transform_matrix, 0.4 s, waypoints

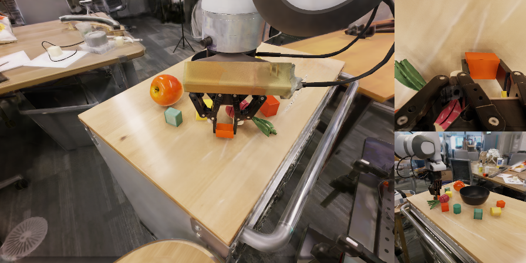R 498 126 20, -3 1 -100, 85 52 -2, 37. Camera 352 387 299, 46 -54 -70, -78 -63 -3
matrix: -0.521 0.853 -0.028 0.498 0.853 0.522 0.009 0.126 0.023 -0.019 -1.000 0.020; gripper: 0.037

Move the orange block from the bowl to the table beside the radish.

matrix: -0.529 0.848 0.002 0.502 0.848 0.529 -0.009 0.126 -0.008 -0.003 -1.000 0.020; gripper: 0.055
